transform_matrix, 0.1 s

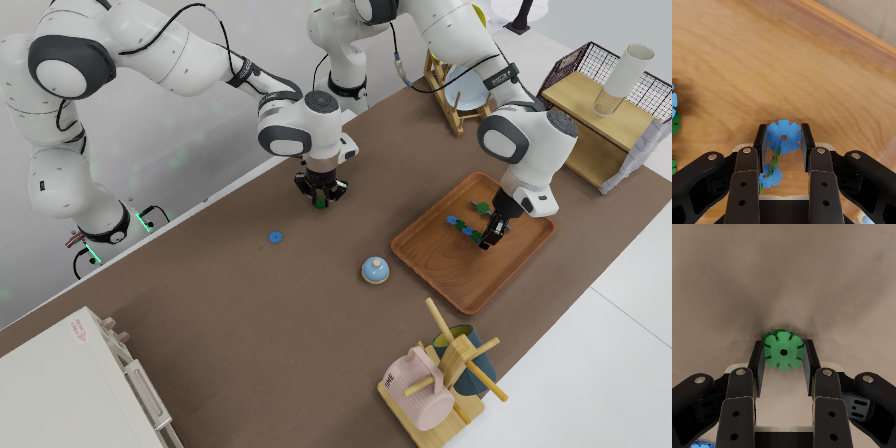R 315 45 15, -4 -2 -100, 81 59 -4, 32. L 686 267 36, 1 -26 -96, 39 -89 25, 32. Camera 877 -376 957, -42 36 -83, 65 76 -1
right matrix: -0.589 0.807 -0.035 0.315 0.808 0.589 -0.024 0.045 0.001 -0.043 -0.999 0.015; gripper: 0.032
left matrix: 0.920 0.392 0.008 0.686 0.380 -0.887 -0.263 0.267 -0.096 0.245 -0.965 0.036; gripper: 0.032

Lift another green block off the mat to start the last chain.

right matrix: -0.589 0.807 -0.040 0.314 0.808 0.589 -0.031 0.044 -0.002 -0.050 -0.999 0.024; gripper: 0.026
left matrix: 0.920 0.392 0.008 0.686 0.381 -0.886 -0.263 0.267 -0.096 0.245 -0.965 0.036; gripper: 0.000
